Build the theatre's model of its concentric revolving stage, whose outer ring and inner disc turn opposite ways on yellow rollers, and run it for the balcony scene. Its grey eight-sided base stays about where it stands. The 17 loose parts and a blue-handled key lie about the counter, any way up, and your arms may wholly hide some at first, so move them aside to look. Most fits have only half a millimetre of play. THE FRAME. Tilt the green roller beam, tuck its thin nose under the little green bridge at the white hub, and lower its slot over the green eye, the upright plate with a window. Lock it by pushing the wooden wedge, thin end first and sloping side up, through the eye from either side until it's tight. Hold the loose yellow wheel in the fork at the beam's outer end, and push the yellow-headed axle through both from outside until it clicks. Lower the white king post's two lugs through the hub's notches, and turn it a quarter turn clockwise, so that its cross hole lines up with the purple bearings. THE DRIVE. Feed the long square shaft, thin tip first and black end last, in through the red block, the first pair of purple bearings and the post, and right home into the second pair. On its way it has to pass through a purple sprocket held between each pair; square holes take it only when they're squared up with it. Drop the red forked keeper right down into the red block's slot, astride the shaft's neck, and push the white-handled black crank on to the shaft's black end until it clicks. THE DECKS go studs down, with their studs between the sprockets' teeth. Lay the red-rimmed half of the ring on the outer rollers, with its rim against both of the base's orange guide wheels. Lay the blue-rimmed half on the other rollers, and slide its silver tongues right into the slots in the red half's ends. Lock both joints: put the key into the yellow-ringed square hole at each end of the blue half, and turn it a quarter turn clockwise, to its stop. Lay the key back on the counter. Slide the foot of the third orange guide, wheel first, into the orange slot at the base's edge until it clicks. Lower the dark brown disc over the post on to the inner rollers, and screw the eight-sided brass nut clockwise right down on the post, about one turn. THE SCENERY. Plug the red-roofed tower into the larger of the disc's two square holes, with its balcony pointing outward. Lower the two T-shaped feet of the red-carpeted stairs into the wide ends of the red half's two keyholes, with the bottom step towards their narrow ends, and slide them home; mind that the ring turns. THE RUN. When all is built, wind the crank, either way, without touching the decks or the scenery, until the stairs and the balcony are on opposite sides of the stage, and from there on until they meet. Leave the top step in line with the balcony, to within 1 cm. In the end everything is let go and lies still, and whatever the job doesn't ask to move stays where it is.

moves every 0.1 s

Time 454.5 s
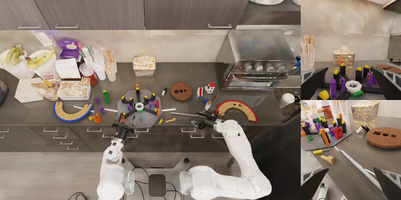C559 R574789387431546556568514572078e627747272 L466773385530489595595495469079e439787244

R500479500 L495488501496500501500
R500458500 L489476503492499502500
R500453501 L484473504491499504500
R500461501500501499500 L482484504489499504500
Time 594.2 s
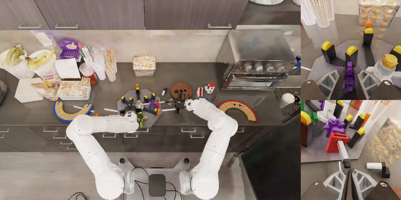C559 R531798423427551545523457587000e589709337 L466793416491556582599500511014e419705332

R494498498
R493499497
R492499497
R500500500500500500500
hold
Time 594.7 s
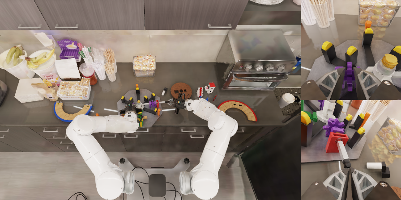C559 R531798423427551545523457587000e589709337 L466793416491556582599500511014e419705332

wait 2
R499499498
R498498496501498501500
R498497497
R498498498
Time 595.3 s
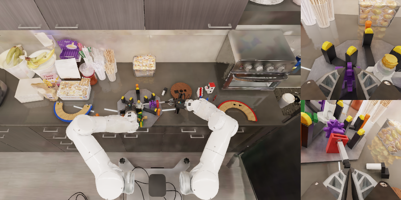C559 R531798422426550545523456587000e589709337 L466793416491556582599500511014e419705332

R498499499
R497500500
R497500500
R498501500
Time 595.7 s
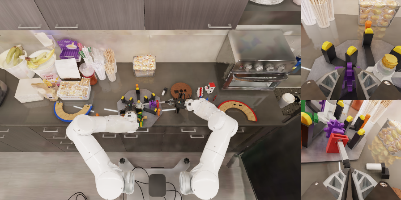C559 R531798423426550545522456587000e589709337 L466793416491556582599500511014e419705332

R498501499
R498502499
R498501498
R498501497
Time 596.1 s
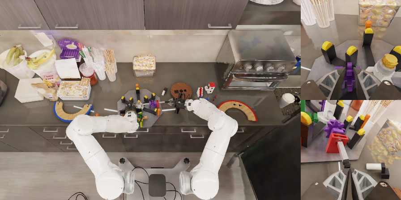C559 R531798423426550545523456587000e589710337 L466793416491556582599500511014e419705332

R498500497
R498499497
R498500498
R498500499
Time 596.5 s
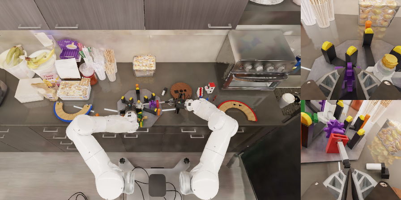C559 R531798422426550545523456587000e589709337 L466793416491556582599500511014e419705332

R498500499
R498500499
R498500499
R498500499
R498500499
R498500499
R498500499
R498500499
R497500499
R495500499
R494500498
R494500498
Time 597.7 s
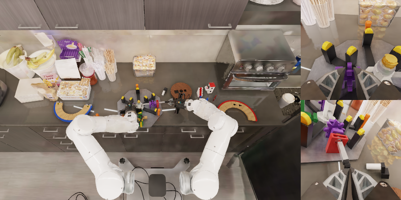C559 R531798423426550545523456587000e589709337 L466793416491556582599500511014e419705332

R500500500500500500500
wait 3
R499501498
R499501496499499501500
R499500496
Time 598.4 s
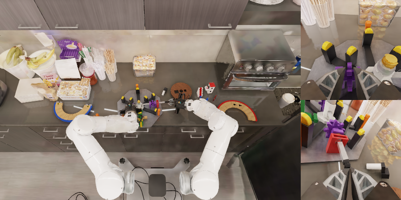C559 R531798422426550545523456587000e589709337 L466793416491556582599500511014e419705332

R499499497
R499499498
R499499500
R499500501
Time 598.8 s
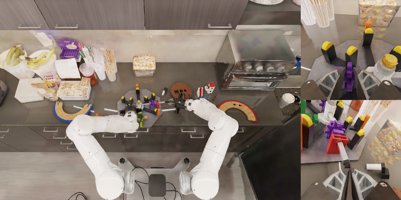C559 R531797422426550544523457587000e589709337 L466793416491556582599500511014e419705332

R498501502
R498502502
R499502501
R499502499
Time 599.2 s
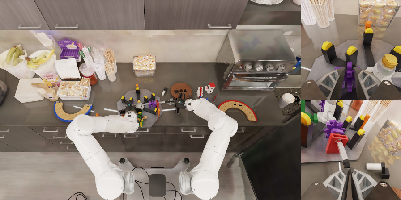C559 R531798423426550544523457587000e589710337 L466793416491556582599500511014e419705332

R499502498
R499502497
R499501496
R499500497
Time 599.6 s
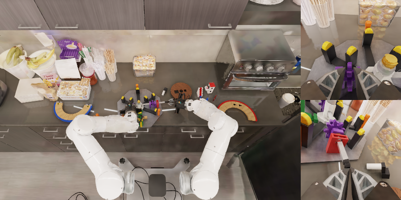C559 R531798422426550545523456587000e589710337 L466793416491556582599500511014e419705332

R499500499
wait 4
R498500499
R496500499
R495500499
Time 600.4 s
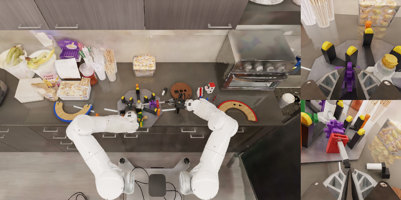C559 R531798422426550545523457587000e589710337 L466793416491556582599500511014e419705332

R494500498
R493499498
R500500500500500500500
hold
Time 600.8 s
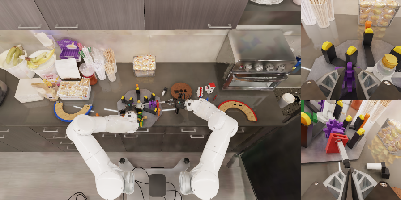C559 R531798423426550545523457587000e589709337 L466793416491556582599500511014e419705332

hold
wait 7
R498500499
R497499498500499500500
R498500499
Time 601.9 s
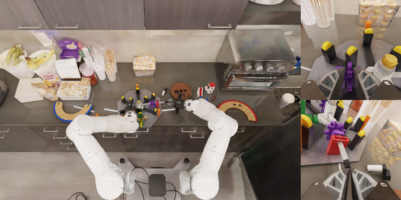C559 R530798422426550544523457587000e589709337 L466793416491556582599500511014e419705332

R497500499
R497501499
R497501499
R497501499
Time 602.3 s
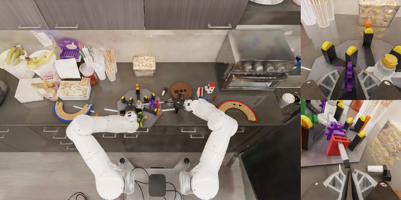C559 R530798422426550545523456587000e588709337 L466793416491556582599500511014e419705332

R497500499
R497500499
R497500499
R498500499
R498500499
R497500499
R497500499
R498500499
R498500499
R497500499
R497500499
R498500499
R498500499
R497500499
R497500499
R498500499
R498500499
R497500499
R497500499
R498500499
R506488500500499499500 L501489490
R515476501501499497500 L502479480
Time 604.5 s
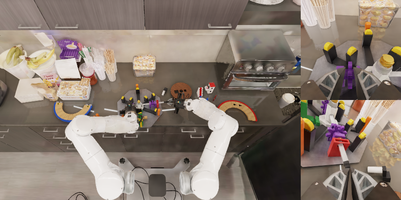C559 R530795422425551543521456587000e589707336 L466790413490556583599500511014e417703330

R525477504504500492500 L499477483499503500500
R532486504506500487500 L495479489498505500500
R532491503506499485500 L483484503498508500500
R532493504506499485500 L475490514497512501500
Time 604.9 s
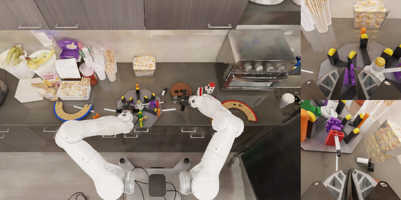C559 R540789422433558545512448585000e590699333 L465782410498558582600501502014e410699322

R523495503505500489500 L475494514497508501500
R523496503504499489500 L476492514498509500500
R528497502504498486500 L472492515498513501500
R522497504504500490500 L475494511499507501500
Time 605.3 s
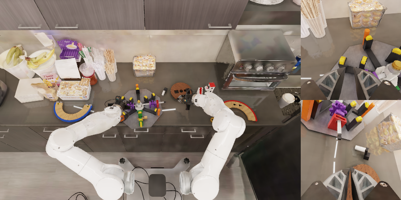C559 R550787423443567548499441581000e588693330 L453780417512561578599502484014e402699311

R521497503504499490500 L475492507499508500500
R528498502504498486500 L471492506498513500500
R523496504503499489500 L471493507499507500500
R523498503503499489500 L474493502499508500500
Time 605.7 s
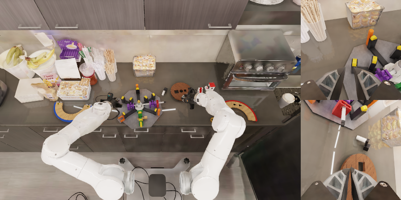C559 R558787423452573549486439578000e587689329 L444777418523563574595502468014e397701305

R530498503504498486500 L470491497499513500500
R525497503503498489500e502495496 L470493499500508500500e490510485
R525498503502498490500e502497497 L472493496500508500500e491511486
R529497504503498488500 L471491490500512500500
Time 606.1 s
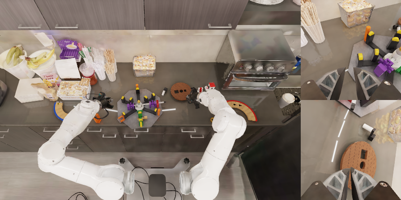C559 R567787423463579549473440575000e586687328 L433774416536564568588502452014e393705298

R527497504503498489500 L470493493500509500500
R526498504502498489500 L473494489500509500500
R530499504502497487500 L472492484500511500500
R527497505502498489500 L474494487500509499500
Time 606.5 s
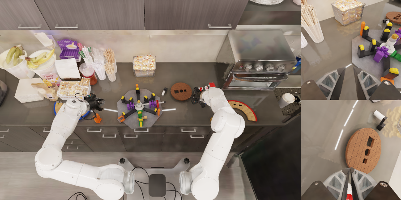C559 R577787424474583549459444572000e584686328 L423771411547564561579501439014e391707294

R527498504502498489500 L475494485501509499500
R530498504501497487500 L473494479501511499500
R527498504501497488500 L476495481501509499500
R525499504501497489500 L477495481501508500500
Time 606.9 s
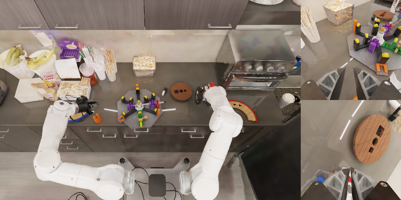C559 R587787424485586549447451569000e582685329 L414768402556563554568501427014e390709291

R526501502501497488500 L477495476501510499500
R526501503501497488500 L476495477501509499500
R529502503499496487500e500504503 L485498488501504500500
R534503504499495484500e499506505 L495499498
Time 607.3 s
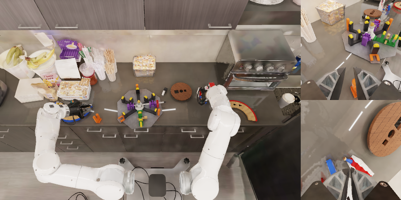C559 R597788425498588547434464566000e580686330 L407767396562561549561502421014e389711290

R533504504499495484500
R532505503498495484500
R531506503498495485500
R527506503498496487500
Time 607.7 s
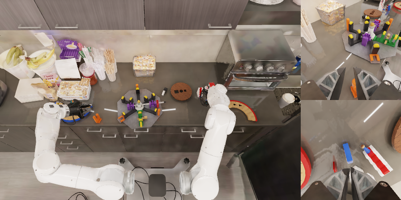C559 R609791425513589544423482561000e578690333 L407767396562561549561502421014e389711289

R522505503499497489500
R514501503500498493500
R511502502500498495500
R513502502499498494500
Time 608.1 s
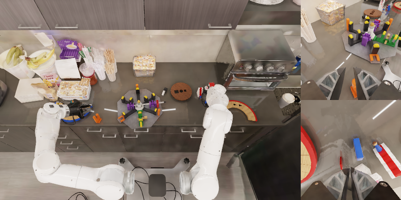C559 R614793426521588543419491558000e576692335 L407767396562561549561502421014e389711289

R513503501499499494500
R511501502500499495500
R510501502500499496500
R510501502500499496500
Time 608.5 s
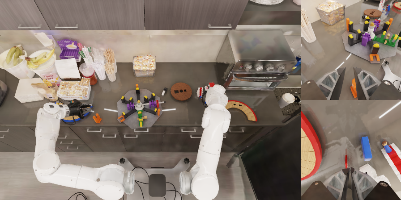C559 R617794425525587542418497556000e575694336 L407767396562561549561502421014e389711289

R509501502500499496500
R509500502500499496500
R507499502
R504498502
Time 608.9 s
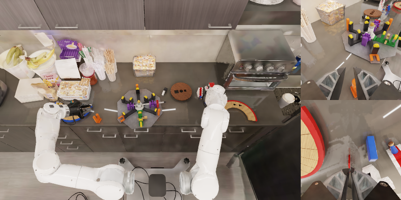C559 R619795426528587541417500555000e575695337 L407767396562561549561502421014e389711289

R503498502
R504498502
R504498502
R504498502
R502499501
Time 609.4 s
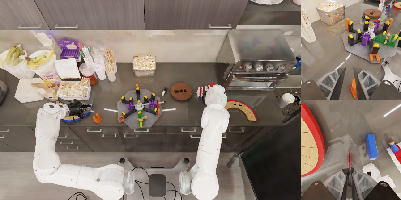C559 R619795426528586542417500555000e575696337 L407767396562561549561502421014e389711289

hold
hold
R504510504500499500515
R506518508500499500515
R506518506500499500511
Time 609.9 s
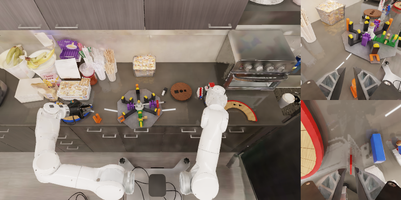C559 R622799428528586542416501555014e576700339 L407767396562561549561502421014e389711289

R503513507
R503511506
R501510505
R501508504
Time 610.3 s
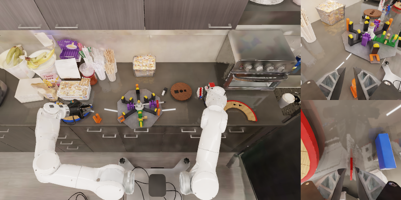C559 R623803430528586542416501554015e577705340 L407767396562561549561502421014e389711289

R500506504
R500506503
R500506503
R500506503
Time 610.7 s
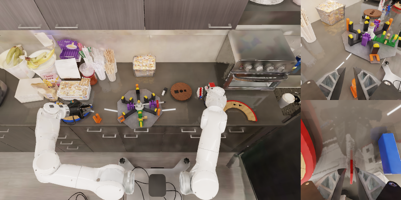C559 R624806431528586542416501554015e578708341 L407767396562561549561502421014e389711289

R500505504
R499503502
hold
hold
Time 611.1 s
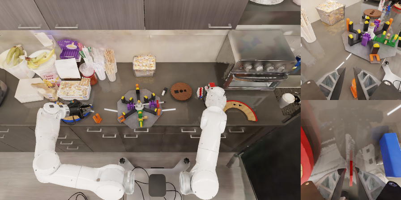C559 R624807432528586542416501554015e578709341 L407767396562561549561502421014e389711289

hold
R499500501500500501485
R499500500500500500485
hold
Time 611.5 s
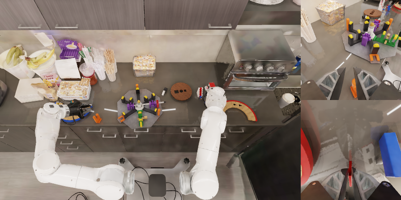C559 R624807432528586543416500554004e578709341 L407767396562561549561502421014e389711289

hold
hold
hold
R499485500
R499470500
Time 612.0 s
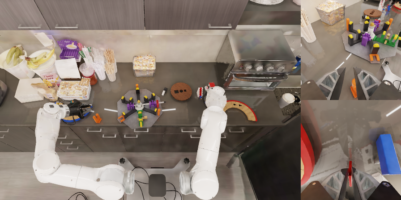C559 R623803431527587542416500554004e578707341 L407767396562561549561502421014e389711289

R496464502503503502497
R491469500505506504497
R484476499506509507497
R478479499507511509497
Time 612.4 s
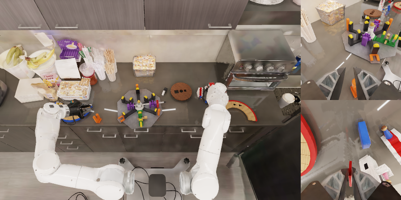C559 R619792431525586545423490563004e577696337 L407767396562561549561502421014e389711289

R476482498508512510497
R474482498508513510497
R475485497508512510497
R475487498508511510497
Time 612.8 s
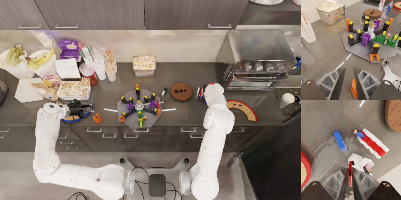C559 R608785430522583551439471573004e576688332 L407767396562561549561502421014e389711289

R476490497507511510497
R476490497506511510497
R476491497506512511497e508489489
R476492498507512511497e509490489
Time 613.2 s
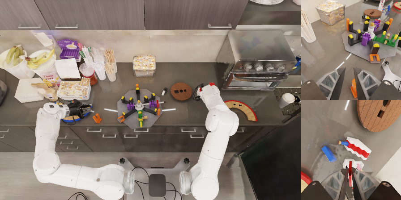C559 R599782429519581556458455579004e577683328 L407767396562561549561502421014e389711289

R474493497507511512497
R474494497507511512497
R474494497506511512497
R473495497506511512497
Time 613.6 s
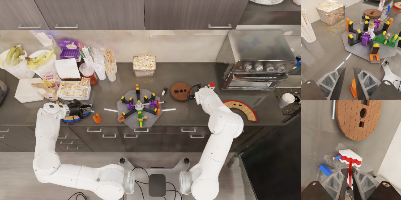C559 R588779428515578561481442579004e580680325 L407767396562561549561502421014e389711289

R472495498506511512497
R472497496506511513497
R472497497506510513497
R471498496505510513497
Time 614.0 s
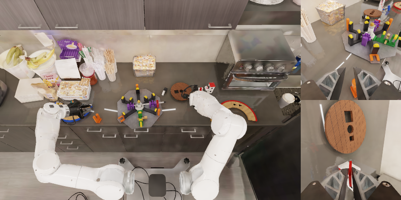C559 R576778427511575565505434575004e582679323 L407767396562561549561502421014e389711289

R471498497506510513497
R471498497506510513497
R472500496504510513497
R471501496504510513497
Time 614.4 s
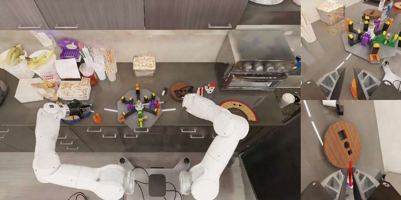C559 R564777426507571570530431566004e585681323 L407767396562561549561502421014e389711289

R471501496504510514497e512512504
R471502495504509514497e512513505
R472501496504509514497
R472502496504509514497
